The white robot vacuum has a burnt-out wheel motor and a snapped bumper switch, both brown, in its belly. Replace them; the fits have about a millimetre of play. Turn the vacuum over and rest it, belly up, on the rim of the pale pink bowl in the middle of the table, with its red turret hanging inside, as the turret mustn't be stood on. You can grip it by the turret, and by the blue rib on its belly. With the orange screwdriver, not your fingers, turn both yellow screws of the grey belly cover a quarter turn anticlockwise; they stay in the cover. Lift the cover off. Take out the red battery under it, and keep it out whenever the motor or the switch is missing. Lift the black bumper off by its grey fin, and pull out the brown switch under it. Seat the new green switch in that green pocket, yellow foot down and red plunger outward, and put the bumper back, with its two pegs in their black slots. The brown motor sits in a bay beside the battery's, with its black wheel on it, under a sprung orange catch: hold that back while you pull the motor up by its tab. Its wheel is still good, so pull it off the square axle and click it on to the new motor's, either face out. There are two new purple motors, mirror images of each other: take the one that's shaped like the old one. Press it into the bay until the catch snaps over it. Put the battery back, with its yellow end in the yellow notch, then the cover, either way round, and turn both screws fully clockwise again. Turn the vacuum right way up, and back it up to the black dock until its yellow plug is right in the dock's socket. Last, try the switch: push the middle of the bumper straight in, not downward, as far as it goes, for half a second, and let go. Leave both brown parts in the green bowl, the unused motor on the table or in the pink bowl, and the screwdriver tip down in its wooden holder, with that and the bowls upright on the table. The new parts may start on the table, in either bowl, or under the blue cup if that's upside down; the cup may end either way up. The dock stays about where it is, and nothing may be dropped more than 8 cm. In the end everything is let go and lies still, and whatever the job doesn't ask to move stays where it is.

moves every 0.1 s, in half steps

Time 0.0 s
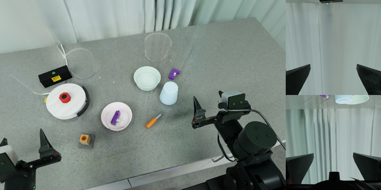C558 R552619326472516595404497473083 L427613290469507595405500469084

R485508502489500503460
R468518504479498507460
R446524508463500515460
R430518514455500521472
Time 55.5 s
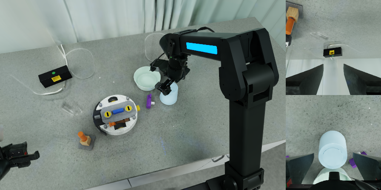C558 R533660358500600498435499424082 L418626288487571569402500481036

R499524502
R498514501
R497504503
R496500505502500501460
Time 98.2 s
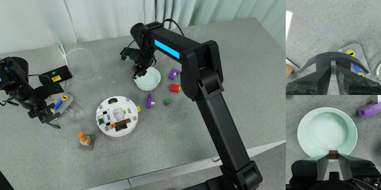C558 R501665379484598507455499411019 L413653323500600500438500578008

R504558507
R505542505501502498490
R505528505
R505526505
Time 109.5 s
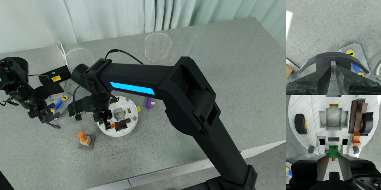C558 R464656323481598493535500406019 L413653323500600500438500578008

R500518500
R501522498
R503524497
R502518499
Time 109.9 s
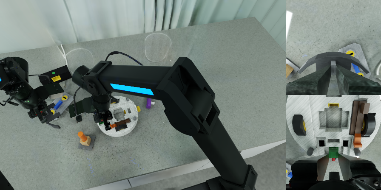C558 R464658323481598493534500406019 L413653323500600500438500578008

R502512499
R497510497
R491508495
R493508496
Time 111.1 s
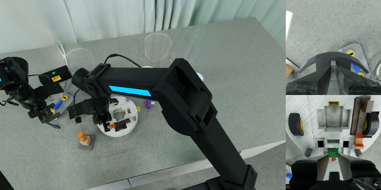C558 R463660322480598492534500406019 L413653323500600500438500578008

R506514502
R506514502
R506514502
R506512502
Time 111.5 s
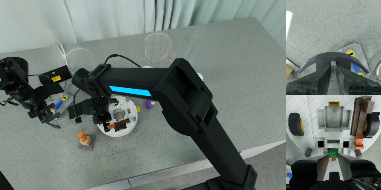C558 R463660322479598493534500406019 L413653323500600500438500578008

R506512502
R506510502
R506510502
R506510502
R506510502
R508510502
R508510502
R508510502
R508510502
R508508502
R508508502
R508508502
R510506503501500496514
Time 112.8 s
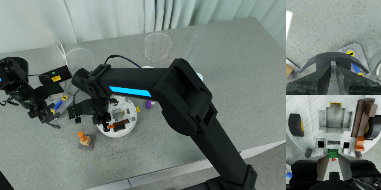C558 R462660322479597493535500406020 L413653323500600500438500578008

R510506501501500496511
R508506500499500496508
R496490499
R499468498
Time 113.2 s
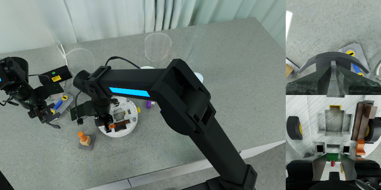C558 R464663323482598493534500406029 L413653323500600500438500578008

R499450498498500499500
R498434501501502504500
R495426505503504511500
R517432507506516516500 L502478494497500497493
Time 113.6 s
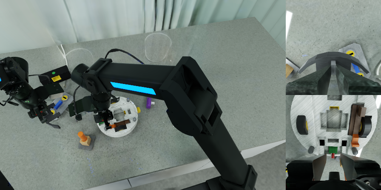C558 R466654323481598494533501406029 L413653323500600500438500578008

R545446508507528519500 L503456490
R579450513510544525500 L511436491
R597448518512554530500 L520426495498504499493
R609446517512560532500 L552442498500510500493
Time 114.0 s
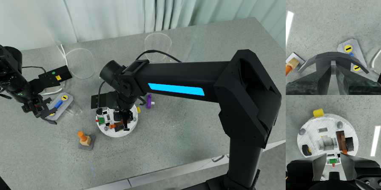C558 R486648324472596506506508400029 L415642323500600500439500579008

R614448514512562532500 L580462495500514500493
R617450513512562532500 L610484493500520500493
R619450514512562530500 L627494491500522500493
R619452514511562530500 L633498492500524500493
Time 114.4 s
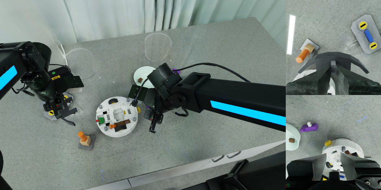C558 R511641324464590526465513407029 L436639322501600499451501587008

R621452512511560530500 L632498494502524501493
R622454510512560532500 L617508497501520502493
R618454509512558532500 L602518499502516501493
R615452511512558532500 L562542500502508501493
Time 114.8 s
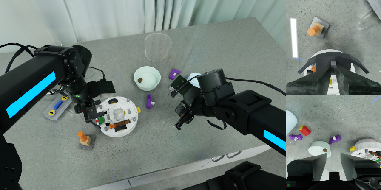C558 R537635326466582547429510430029 L458641322501600500464500593008

R618452509512556532500 L533560501
R604456507513548528500 L509562498499500502493
R589460508512540524500 L503552497
R562466509512528518500 L501530498
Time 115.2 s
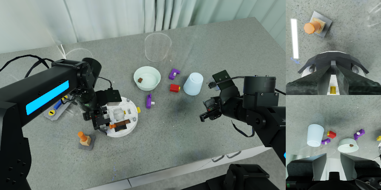C558 R558630327474575561409502459029 L461651320501600499465501593008

R544470508511520511500 L499512502
R517476505511508507500
R501480504509500505500
R491482504508496502500
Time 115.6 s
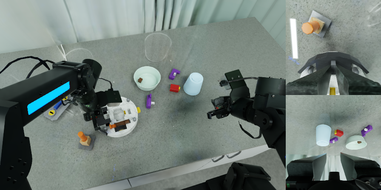C558 R563629327477573564406500466029 L461652321501600500465501594008

R491482504508496502500
R493482504508496502500
R495482505508498502500
R495486505506498502500
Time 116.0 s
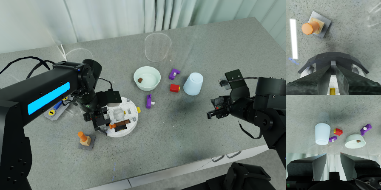C558 R562628327476572565406500465029 L460652321501600500465500594008

R496488505
R497492503
R499492504
R499496502
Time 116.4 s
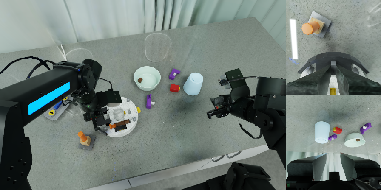C558 R562627328475571566406500465029 L461652321501600500465500594008

hold
hold
hold
L499496498493502519493
L497492495486504536493
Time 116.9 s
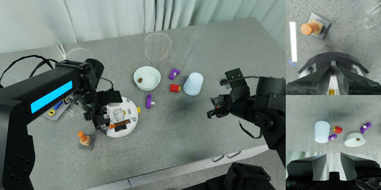C558 R562627328475571566406500465029 L461652321494600498466500594008

L504490495485504539493
L507492498488502536493
L504500501494500521493
L501508502498498508493
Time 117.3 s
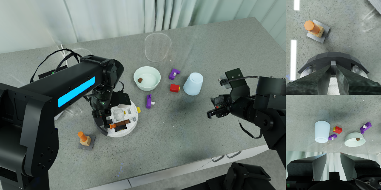C558 R562627328475571566406500465029 L463652321476597493468499595008

L498510501
L498510501
L496506499
L496504499
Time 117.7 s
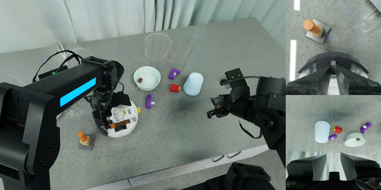C558 R562627328475571566406500465029 L463653322476597493467499594008

L492500498
L486500496
L486500496
L492496500
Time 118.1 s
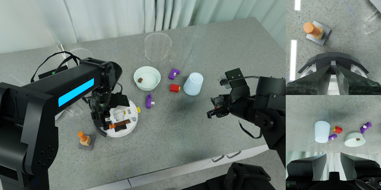C558 R562627328475571566406500465029 L461654321476597492467499594008

L497500503505502489493
L501504504508502477493
L498504506510502472493
L499504504510502472493
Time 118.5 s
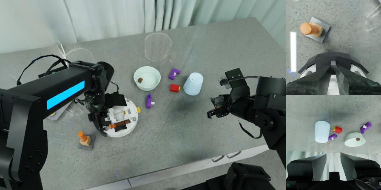C558 R562627328475571566406500465029 L461655321488599497467499594008

L498502501510502472493
L498502501509502474493
L498506501507502483493
L499508502504502495493
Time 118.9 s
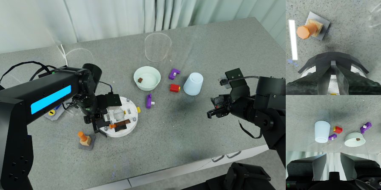C558 R562627328475571566406500465029 L460656321501600501467500594008

L502510501
L502512501
L502510501
hold
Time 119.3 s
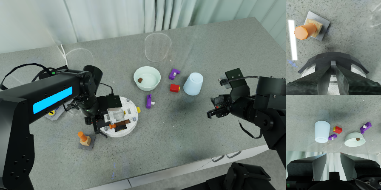C558 R562627328475571566406500465029 L460658320500600501467499594008

hold
hold
R486504498492506508493 L500500500498500499519
R474508497486510515493 L500500500498500499519
R454514494474520528500 L500498500500500500515
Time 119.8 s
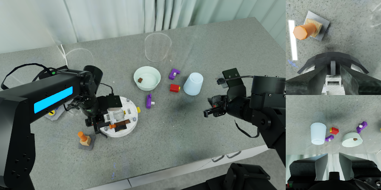C558 R558628327472573563406492467023 L460658321500600501467499594024

R440518492465528536500
R422522491455536544500 L501478498498500499500
R411524490448542548500 L500458494
R406524489440548544500 L500444494498498499500
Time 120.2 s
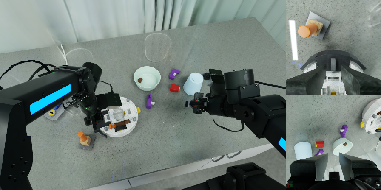C558 R541633325461580546408461492022 L460654321500600501467500594026

R406524489438552539500 L501444496499494498500
R406524489438554531500 L510460494500472494500
R406528487435556526500 L517474492501450488500
R404528486433558517500 L522488489500430485511
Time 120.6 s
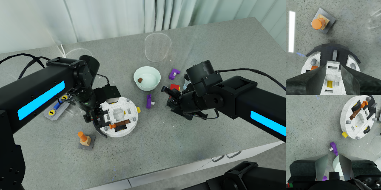C558 R522637322456587524422450537022 L462647320504600501449501586028

R405528484433560511500 L524496488498418483511
R403528482434562501500 L525498486496410482507
R406532481434562492500 L524498488497408481500
R410532482439560488500 L524496488495410480500
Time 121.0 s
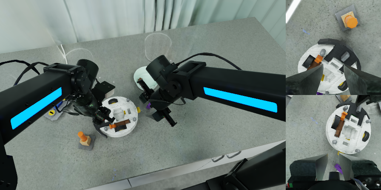C558 R502642320460591502443473577022 L465647316513599503413510548037

R418532482445558483500 L523496490493410481500
R435534487457548484500 L523496492491410481500
R453538489467538485500 L523498492489410480500
R481544493480522488500 L521504493491418481500
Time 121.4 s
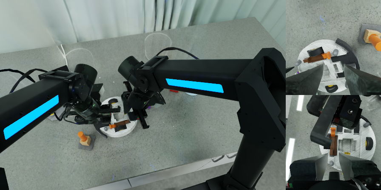C558 R488647319464593491464496593022 L469647313522597505403522495037

R500546494490510491500 L518510496490426483500
R509532496496504493500 L509522498494452490500
R510520494498502493500 L502532499497476497500
R512512495498502493500 L499522502500492500500
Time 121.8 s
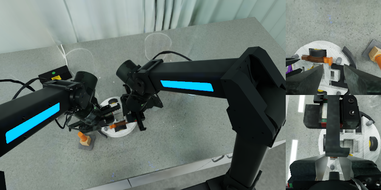C558 R487650319465593489467498594022 L471651311526596506409526468037

R512512495498502493500 L498508506
R512512493498502493500 L498500506
R512512493498500493500 L496500505
R509510496 L496500505
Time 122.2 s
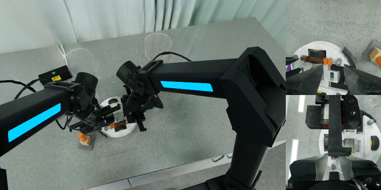C558 R488651319466593489467499595022 L471652312526596507409527468037

R507506498 L497500503
R504504499 L497500503
hold
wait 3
R498508499 L499510502
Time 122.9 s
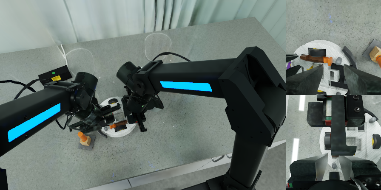C558 R489652318467594489467500595022 L471652312526596508409527468037

R498518501499502502500 L501518504
R498524501 L500526500
R498526501 L501526498
R498514501 L501516498
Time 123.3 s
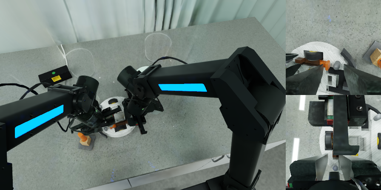C558 R489656318468594489467500595022 L471656312526596507409527468037

R498504501 L500506500
R498498501500500500478 L499502502500500500482
R498498501500500500478 L500502500499500502482
R498498501499500502490 L500502500499500502489
